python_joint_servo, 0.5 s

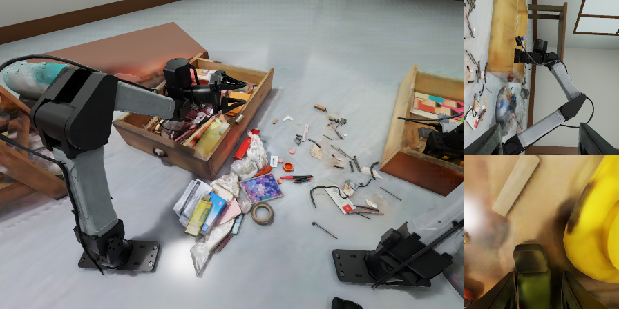R joints -42 123 93 -55 -2 -24, 319 -606 28, 8 -3 -100, -31 -95 0, 35. L joints -20 117 71 43 67 -92, 411 11 219, 6 -100 -2, 6 -1 100, 55. Camera -82 -2 555, 61 7 -79, 5 -100 -5
right.servo_j([-0.733, 2.147, 1.617, -0.958, -0.034, -0.420])
right.gripper.move(0.035)
left.servo_j([-0.346, 2.039, 1.244, 0.758, 1.168, -1.599])
left.gripper.move(0.055)

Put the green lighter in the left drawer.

right.servo_j([-0.735, 2.124, 1.640, -1.014, -0.037, -0.423])
right.gripper.move(0.000)
left.gripper.move(0.054)
